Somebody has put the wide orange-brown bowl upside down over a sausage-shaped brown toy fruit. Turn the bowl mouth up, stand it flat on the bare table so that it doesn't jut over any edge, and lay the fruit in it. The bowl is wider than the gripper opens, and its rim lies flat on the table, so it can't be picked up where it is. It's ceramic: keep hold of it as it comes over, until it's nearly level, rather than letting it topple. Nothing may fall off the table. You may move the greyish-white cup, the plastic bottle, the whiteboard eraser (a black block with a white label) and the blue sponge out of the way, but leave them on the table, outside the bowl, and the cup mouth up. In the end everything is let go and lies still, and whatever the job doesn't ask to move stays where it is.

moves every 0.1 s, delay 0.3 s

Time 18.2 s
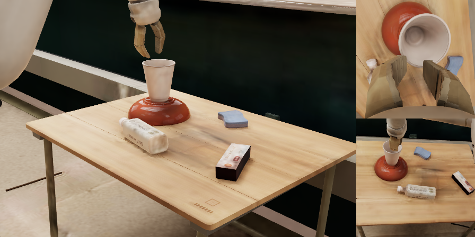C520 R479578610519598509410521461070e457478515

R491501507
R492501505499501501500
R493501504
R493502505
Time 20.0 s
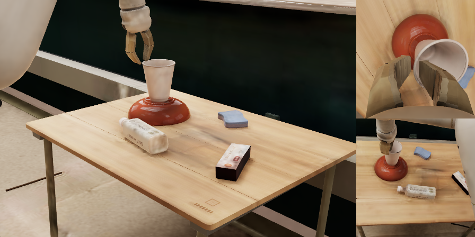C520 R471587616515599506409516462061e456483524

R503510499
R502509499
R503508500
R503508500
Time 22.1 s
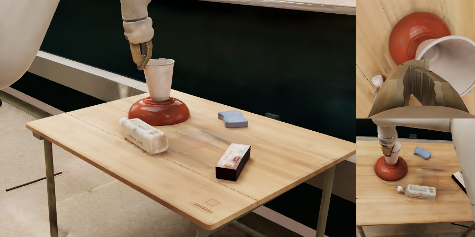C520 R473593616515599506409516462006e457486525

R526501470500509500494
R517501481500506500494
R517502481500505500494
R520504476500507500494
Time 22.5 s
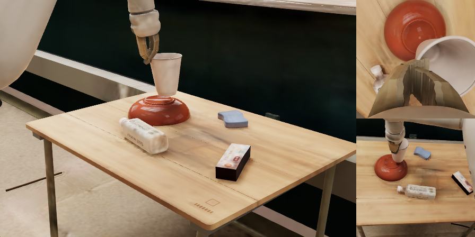C520 R481588607516599505405516472006e459482518

R525504471500509500494
R517502481500506500495
R517505481499506500495
R520510477500507500495
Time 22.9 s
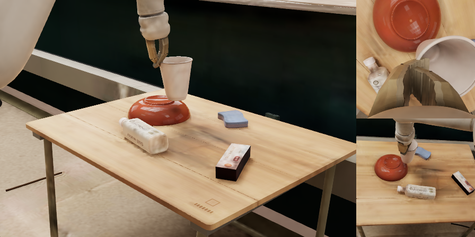C520 R487589600516599504404516479006e461481512

R525513471500508500495
R517509479499506500495
R515515483499505500495
R514521483499505500495
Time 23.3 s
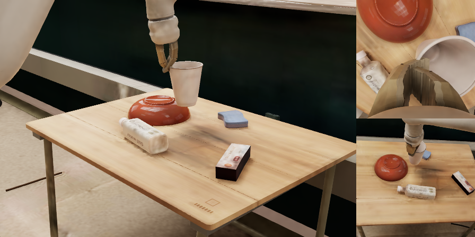C520 R494591592516599503402516488006e464480507

R515522481499505500495
R512518485499504500495
R508517490
R504516495
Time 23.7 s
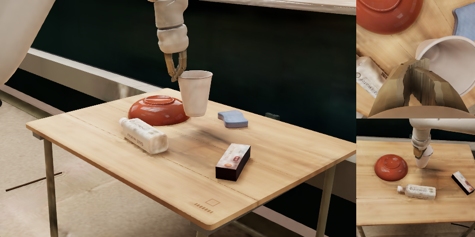C520 R500596585516599501401516495006e466481504

R502515496
R502512496
R502511496
R502510497
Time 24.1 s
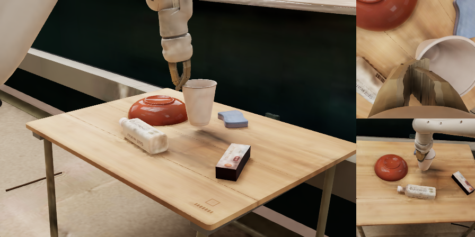C520 R503602582516599500401516498006e468484504

R502510497
R502510497
R501508497
R501505497
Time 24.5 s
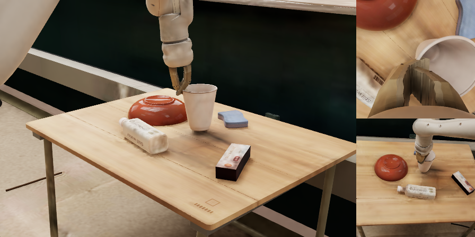C520 R503605582516599500401516498006e469485505

R501503498
R501503498
R501503498
R501502499
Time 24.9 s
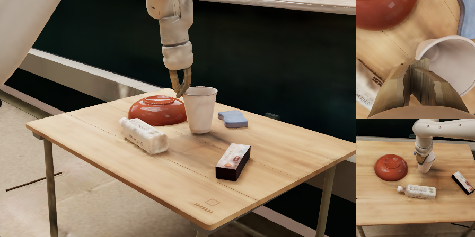C520 R503607581516599500401516498006e469486505

hold
hold
hold
hold
R500500500501501500540
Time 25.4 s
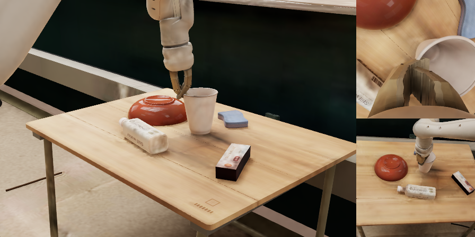C520 R504607581516599500401516498006e469486505

R500500500501501500540
R499500499500500500529
R499499500500500500509
hold
hold
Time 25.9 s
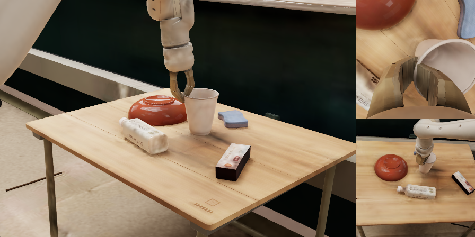C520 R504608581516599500401516499040e469486505

hold
R497487501
R496475501
R486467495500494502515
R477465489500489503515
R475476483499487503528
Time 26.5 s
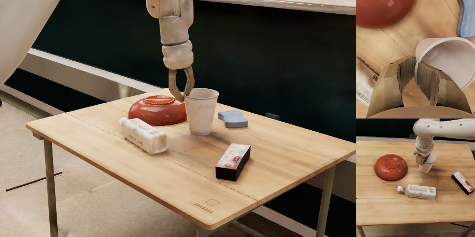C520 R503605580516599500401516499044e468484503

R473488480499486504521
R481495485499490503510
R482498485500490503521
R474503482499486504521
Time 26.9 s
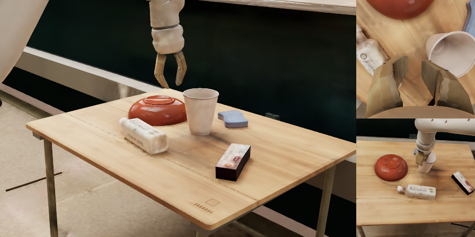C520 R494594576512599501402512482073e466477496

R481502485499490503510
R485511488500492503511
R483522487499491503511
R482525485498491503506
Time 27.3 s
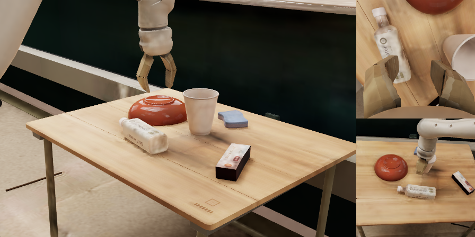C520 R485594569507600501407507464098e465474490

R489516491499494502500
R494515494500497501500
R494518495500497501500
R494519494499497501500
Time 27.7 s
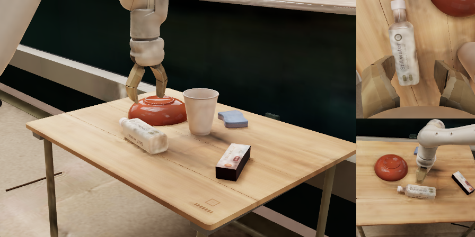C520 R478601564503600501412503453108e466475488

R495515495499498501500
R496512496499498501500
R497510497
R497509497500499501500
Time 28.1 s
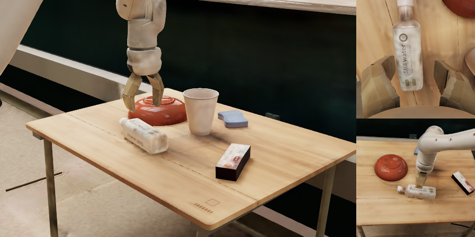C520 R476607563502600501414502449108e467477489

R497509497
R498509497499498501500
R498509497
R498506499
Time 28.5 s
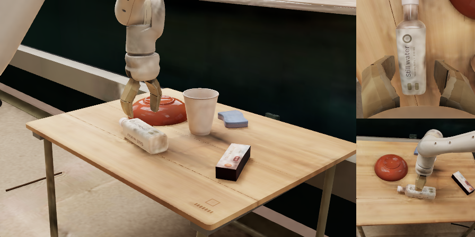C520 R474610562501600501415502447108e468478490

R499503499
R499502500
hold
hold
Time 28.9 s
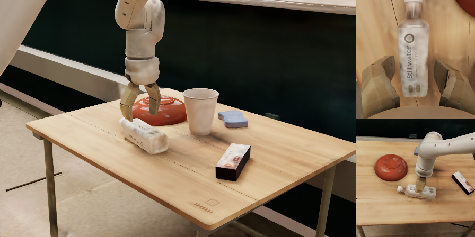C520 R474613561501600500416501446108e469480490

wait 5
R500511500
R500520500
R500518497
R501515498
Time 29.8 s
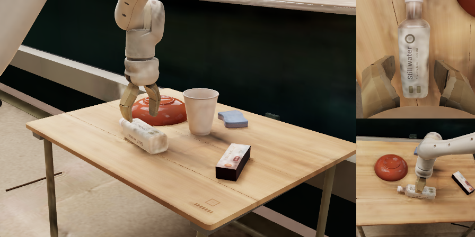C520 R474614562501600501416501446108e469481491

R501514499
R500513498
R501510498
R501509498
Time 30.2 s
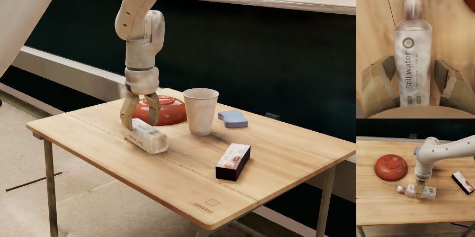C520 R474620561501600500416501446108e471483493

R501508499
R501508499
R501508499
R501506499
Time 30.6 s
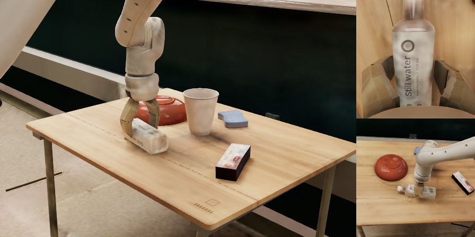C520 R473624561500600500416500446108e472486495

R501503498500500500460
R502501499500500500460
R502500498500500500460
R502500499500500500460
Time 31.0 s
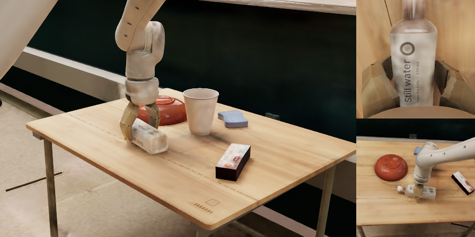C520 R473627561500600500416500446101e472487497

R502500499500500500460
R501500499500501500460
R501500499500501500460
R501500499500500500460
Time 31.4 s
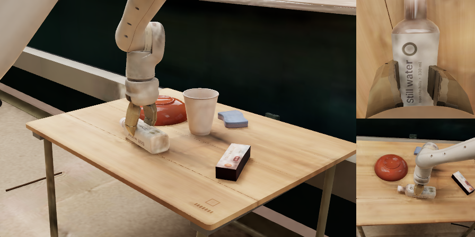C520 R473627561500600500416500445062e472487496

hold
hold
hold
hold
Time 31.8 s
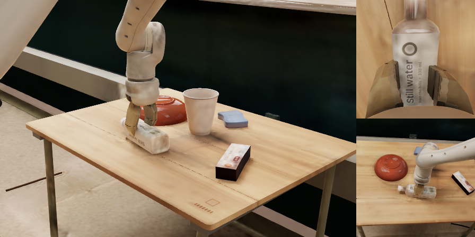C520 R474627561500600500416500446061e472487496

R500484500
R501468499
R512469494501505499490
R522479487501509499490
R526485482500510499490
R528491481500510500490
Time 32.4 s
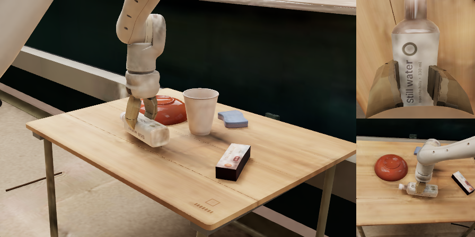C520 R475620560500600499415500447061e471484493

R528497480501511500490
R529501478501512499490
R517501486500507500490
R517501487500506500490
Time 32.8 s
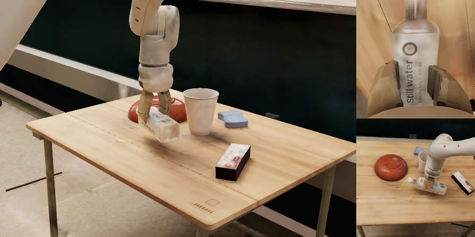C520 R485616552500600500408500460061e471481485

R523502483500509500490
R529502478500512500490
R517502487500507500490
R515506489500506500490
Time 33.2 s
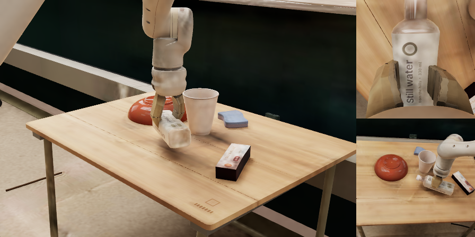C520 R494616545501600500404501472061e472481479

R516509488500507501490
R517509486500507500490
R513507490500505500490
R507509496
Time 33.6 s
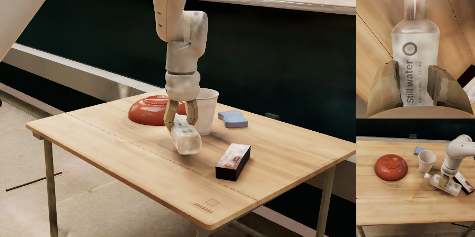C520 R502618539501600500401501483061e474482476

R502512499
R500511501
R500509501
R500508502
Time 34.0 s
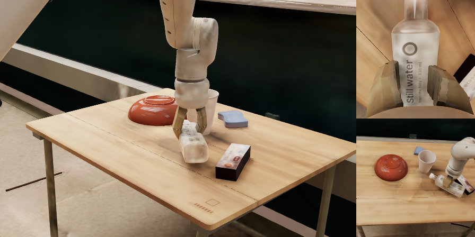C520 R507621535501600499401500490061e476485475

R500507502
R500507502
R500507502
R499504502
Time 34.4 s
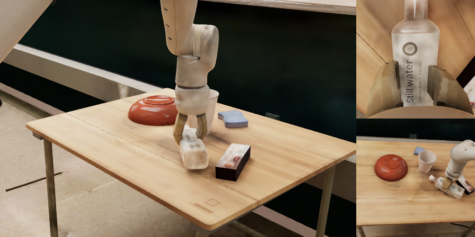C520 R507625535500600499401500490061e477487476

R499501502
R499500502
R499500502
R499500502
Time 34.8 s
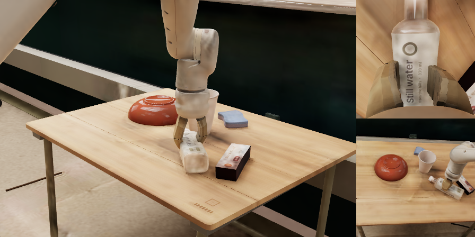C520 R507627535501600499401500490061e478488476

R499500502
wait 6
R500500500500501500528
R500500500500501500528
R500500500500500500522
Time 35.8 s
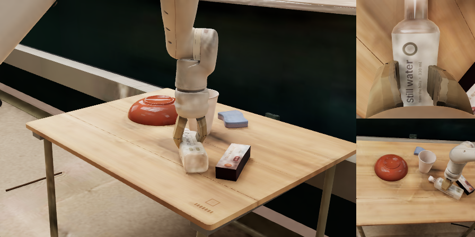C520 R507627535501600499401500489061e478488476

R500500500500500500505
hold
hold
hold
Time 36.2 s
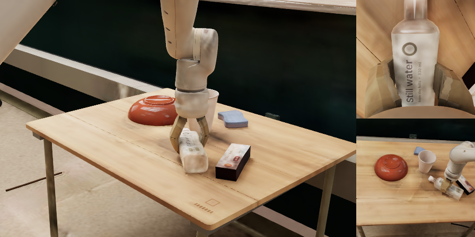C520 R507627535501600499401500490087e477488476

R500487500
R500474500
R501460504
R502453506502501499500
R500455526504503499500
R498460542505505499500
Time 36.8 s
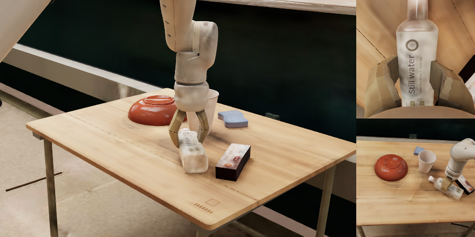C520 R506621535500600499401500490088e476485475

R494465552506505499500
R494467553506505499500
R494476546505504499500
R495484539505504499500
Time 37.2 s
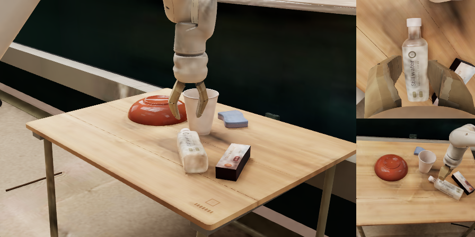C520 R506604547501600504400501496088e471479475

R497487535504504499500
R498491524503502499500
R497495525503502499496
R498497531503504499500
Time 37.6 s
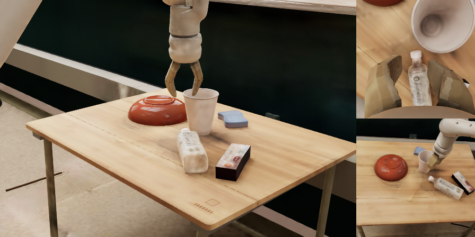C520 R503596565503599511400502503088e470478482

R496499537504504500500
R497500525502502500500
R498500524502502499500
R498500532503504499500
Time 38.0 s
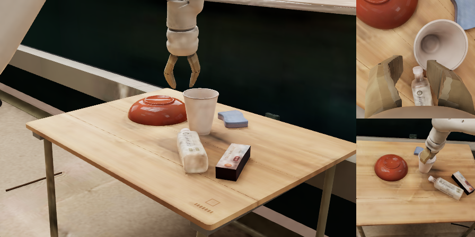C520 R502594577504599516400503508085e469479488

R496501537504504500500
R497502525503503500500
R498501524502503499500
R498500531503504499500
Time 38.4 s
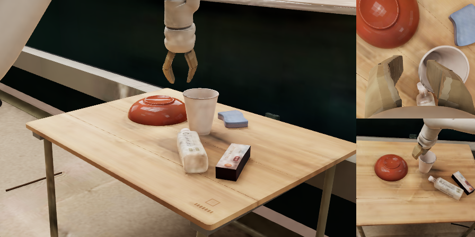C520 R501593589506598520401503513085e469481495

R495501537504503500500
R497501525503502500500
R498502525502503499500
R498503531503504499500
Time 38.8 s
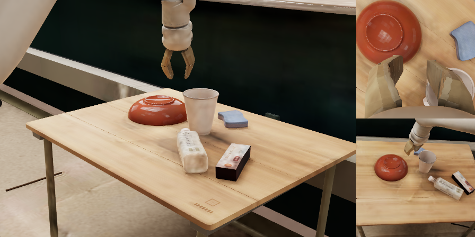C520 R499593601507597524402503519085e468483502

R494505537504503499500
R497504524502502500500
R497508523502502500500
R499513528503504499495
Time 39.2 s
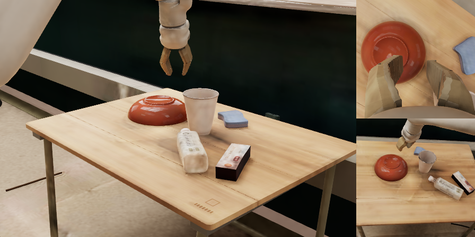C520 R498594613510595528403503524085e467487510

R496517533503504499500
R496512523
R497514521502502500500
R499518525503503500500
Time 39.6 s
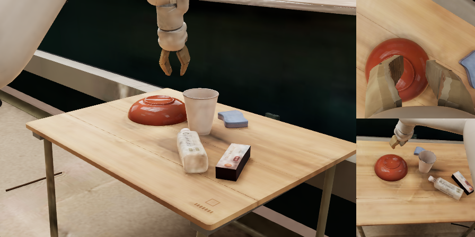C520 R497597625512594532404502529082e466491518

R497522527502503499500
R497517520502502499500
R497514517502501500500
R500512515501502500500
